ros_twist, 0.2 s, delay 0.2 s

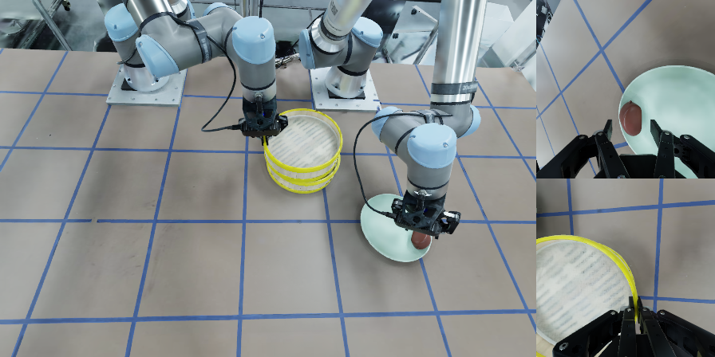R 355 52 119, -1 12 -99, 1 -99 -12, 8. L 601 461 70, 24 39 -89, -47 -75 -46, 64. Camera 815 16 708, -50 6 -87, 2 100 6

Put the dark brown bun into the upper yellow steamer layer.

right_twist: {linear: {x: -0.002, y: 0.021, z: -0.003}, angular: {x: -0.01, y: 0.00, z: 0.00}}
right_gripper: {position: 0.000}
left_twist: {linear: {x: 0.007, y: 0.014, z: -0.027}, angular: {x: 0.03, y: -0.03, z: 0.00}}
left_gripper: {position: 0.064}
